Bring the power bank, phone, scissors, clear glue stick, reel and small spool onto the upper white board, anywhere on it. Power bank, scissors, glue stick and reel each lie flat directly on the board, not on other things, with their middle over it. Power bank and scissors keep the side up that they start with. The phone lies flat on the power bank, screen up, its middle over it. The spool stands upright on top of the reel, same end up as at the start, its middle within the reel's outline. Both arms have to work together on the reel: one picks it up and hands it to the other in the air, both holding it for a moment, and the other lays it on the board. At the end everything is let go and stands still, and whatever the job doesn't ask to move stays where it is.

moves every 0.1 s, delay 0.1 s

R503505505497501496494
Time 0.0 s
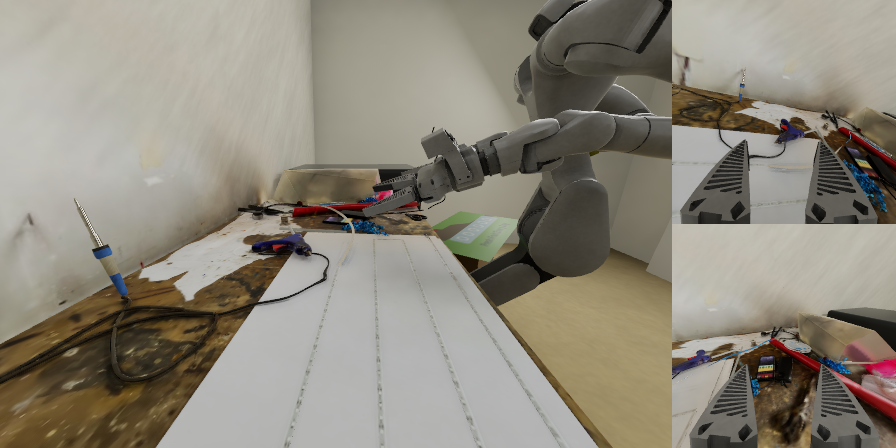C516 R568525529413533537540501592119e708491446 L517530409415537537528473592116e673488358

R505511511495502491494
R507515518492503486485
R509517523490504483488
R509518526489505480483e436592628
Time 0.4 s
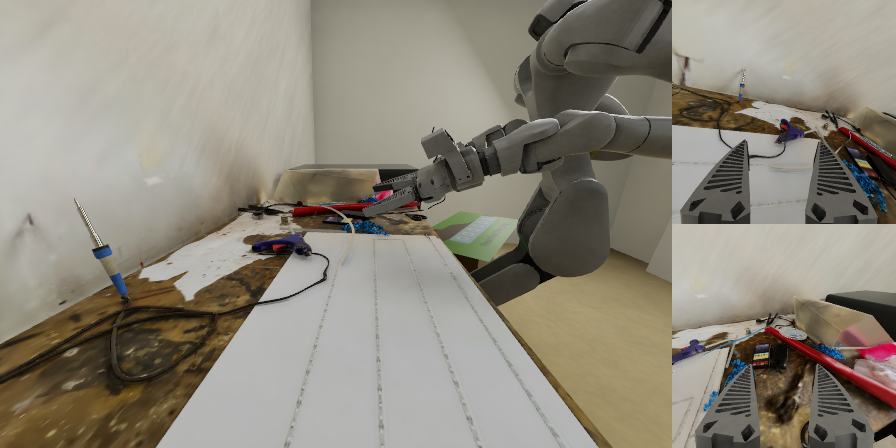C516 R571532535421549537545506589100e703502455 L517530409415537537528473592116e673488358

R513524529489504474488e459553686
R519528535488502468483e504462743
R528531544487502461488e506400764
R537534554484504454482e488363760
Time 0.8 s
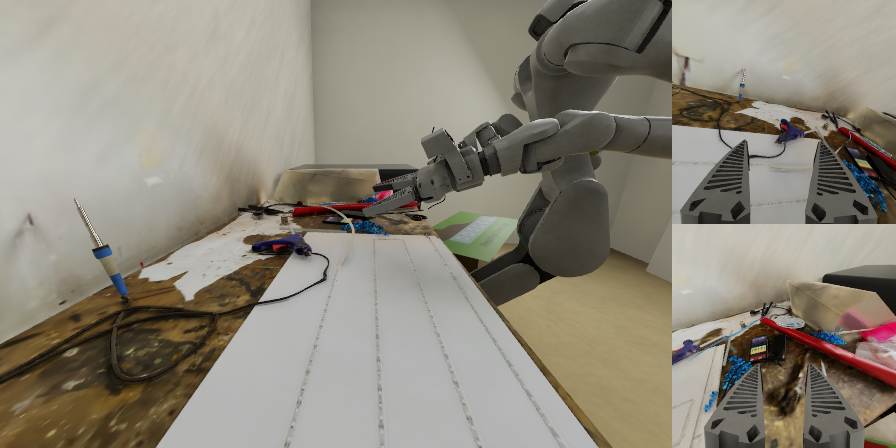C516 R569539537426558532547511588074e703507483 L517530409415537537528473592116e673488358

R541537561481508449488e459348738
R538534561479511447484e429349707
R527527556478512448490e402361672
R510516540479511456490e392387631
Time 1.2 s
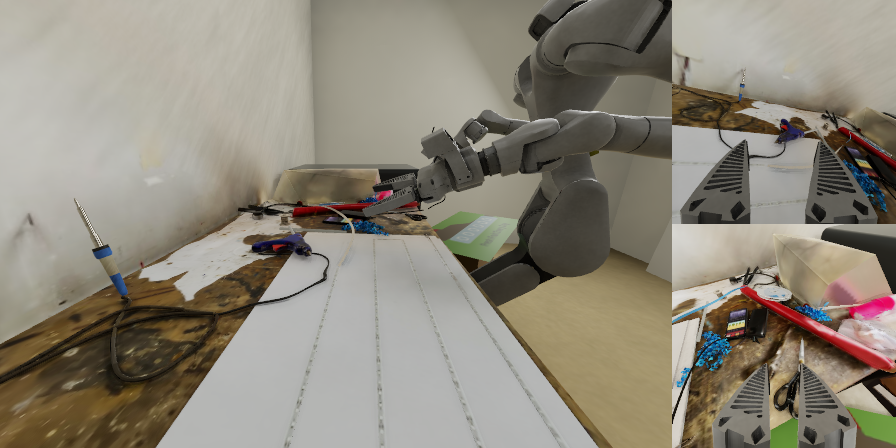C516 R585552554451583527553504585049e703486524 L517530409415537537528473592116e673488358

R493509520481509465495e392418593
R481504499486505478500e414452555
R483506487491501488500e448480525
R496507492497499496500
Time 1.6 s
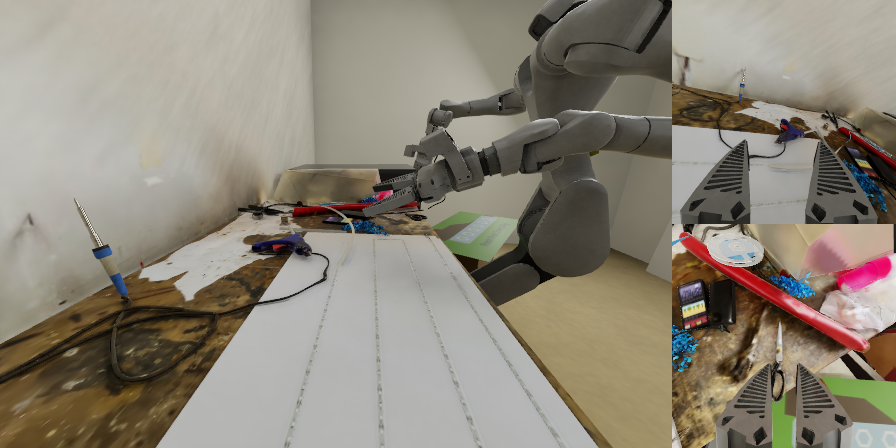C516 R583554559480597515560501580044e683465548 L517530409415537537528473592116e673488358

R501502498
hold
hold
R497510501
R495520502
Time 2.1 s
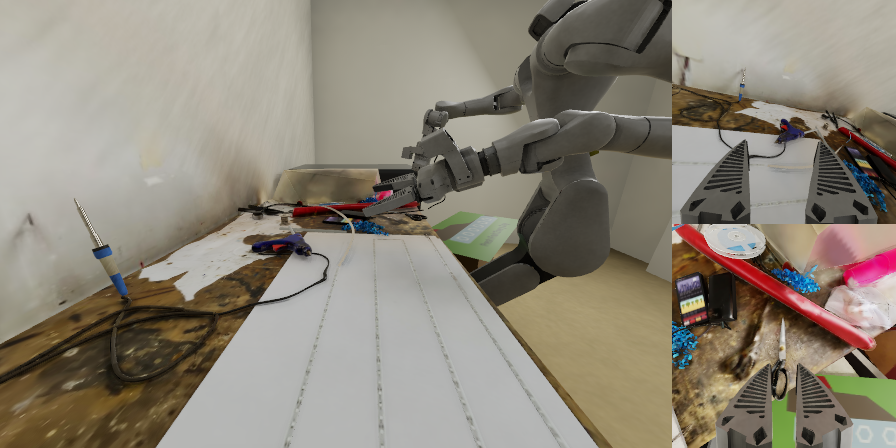C516 R583556559480597514560501580044e679465549 L517530409415537537528473592116e673488358

R495528503500499499500
R493531503
R477517511502499503500
R471515515503499505500e486520505
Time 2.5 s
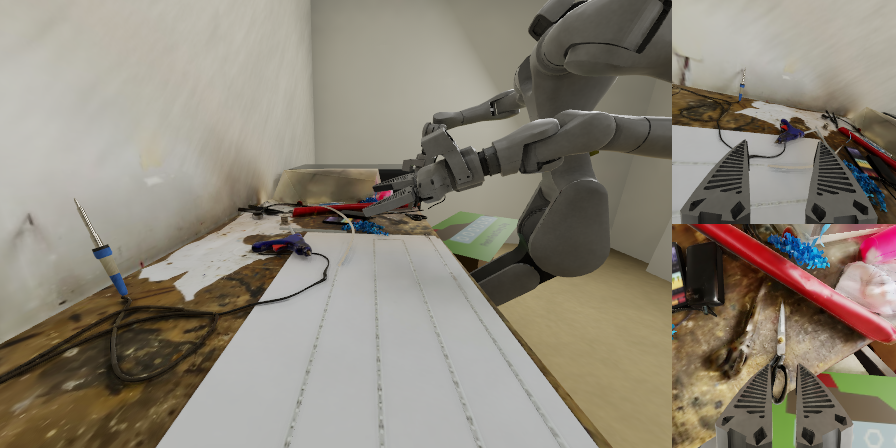C516 R586571557485598512559500581044e678469550 L517530409415537537528473592116e673488358

R472510514503500505500e488515504
R473501514503501505500
R500500500500500500500
R500500500500500500500
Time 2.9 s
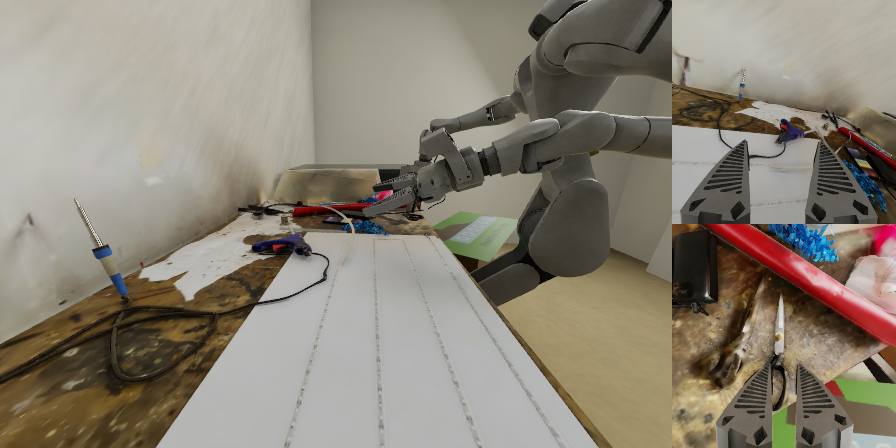C516 R582571559482598513558500581043e676473550 L517530409415537537528473592116e673488358

R512511493499500497500
R502498500
R499497501
hold
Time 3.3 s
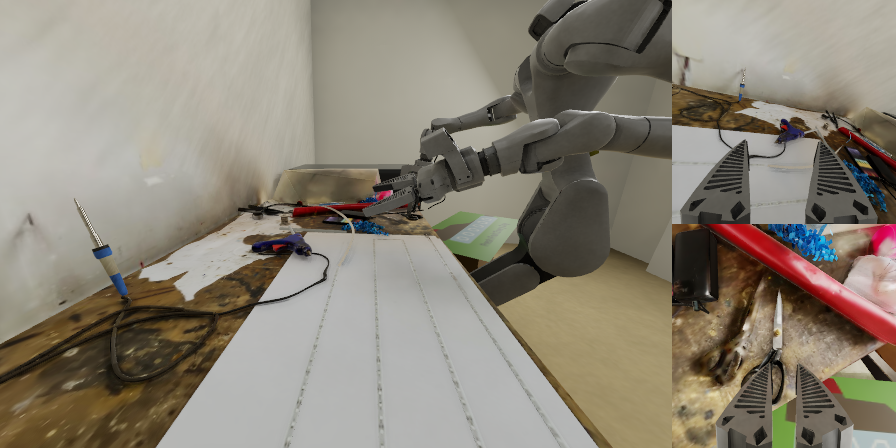C516 R586575557485598512558499581043e677473550 L517530409415537537528473592116e673488358

hold
R499493500
R499487500
R494488502500500502500
R490490504501500503500
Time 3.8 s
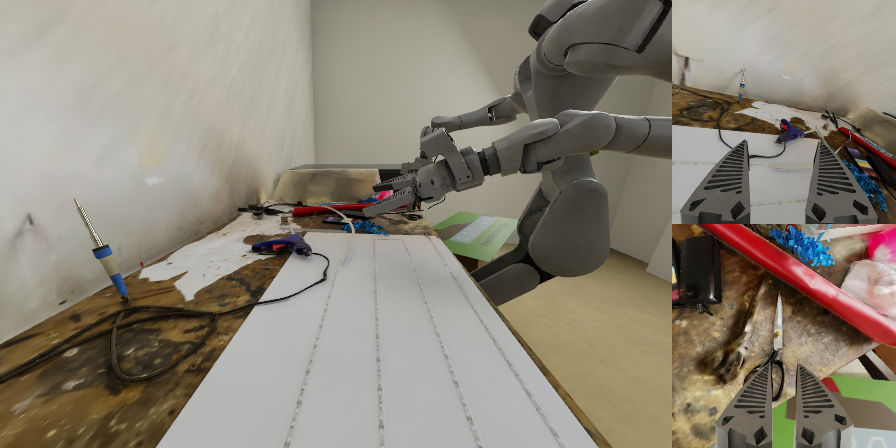C516 R585571558484598512558500581043e677474550 L517530409415537537528473592116e673488358

R487494505502500504500
R486498506503500504500
R487500505503501504500
R492501503
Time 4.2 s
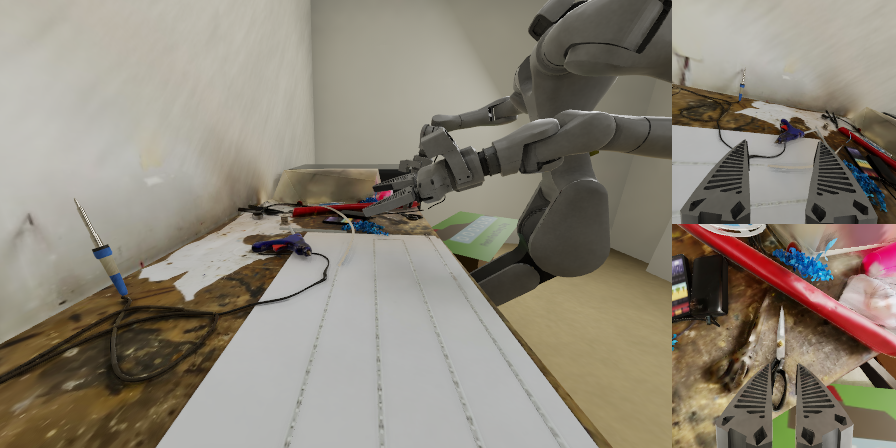C516 R580570560479597515559500581043e677474550 L517530409415537537528473592116e673488358

R494500502
R494500503501500502500
R494500504e501504499
R494501502501500502500
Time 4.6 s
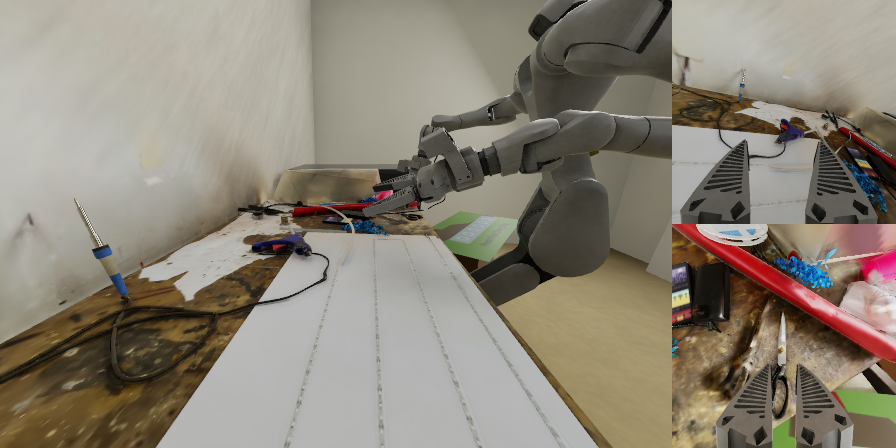C516 R578570560477596516559500581043e677474550 L517530409415537537528473592116e673488358

R491498504502500503500
R493500502
R496501501
R498500502
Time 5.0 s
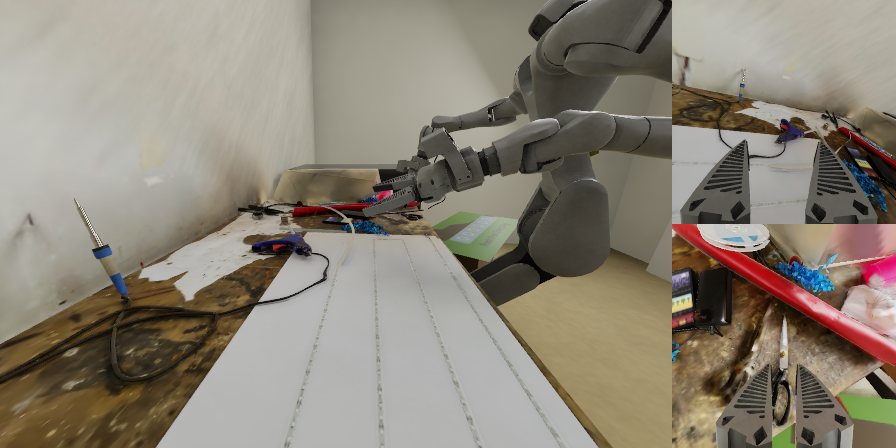C516 R576570561475595517559501581043e677474550 L517530409415537537528473592116e673488358

hold
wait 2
R499507502
R498513503
R497513504501499501500
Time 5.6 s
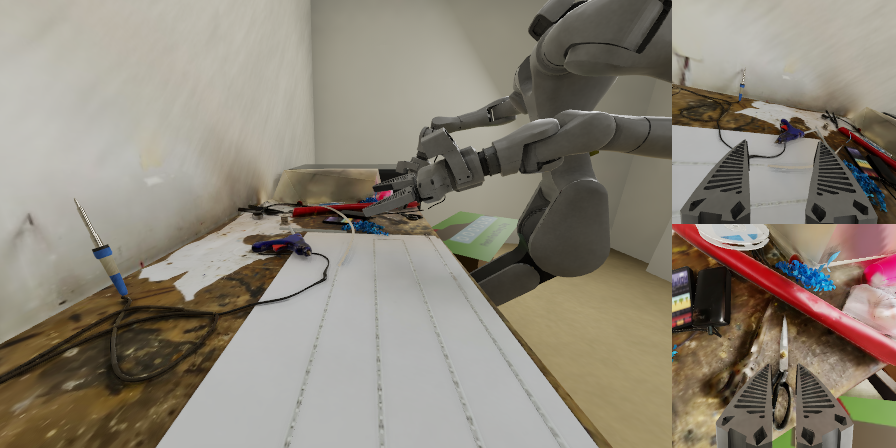C516 R576573561475595517559501581043e676474550 L517530409415537537528473592116e673488358

R496511505
R498510503
R493503505
R494500504
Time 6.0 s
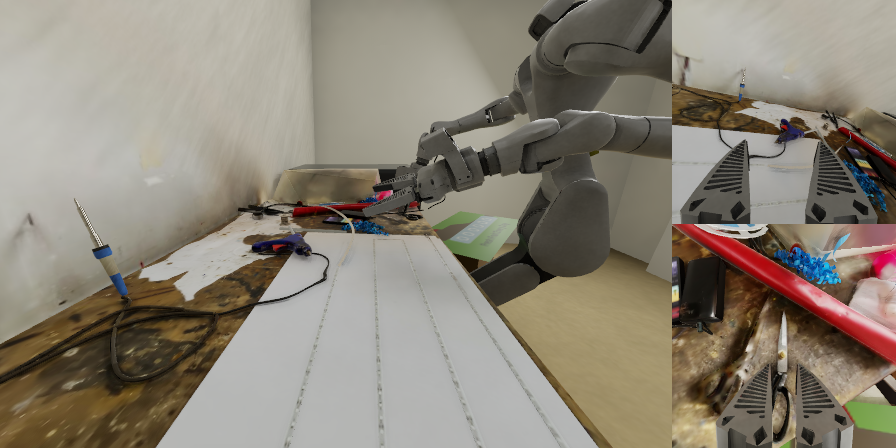C516 R575577562475595517558500582043e676474550 L517530409415537537528473592116e673488358

R500500500500500500500
R500500500
R501504499
hold
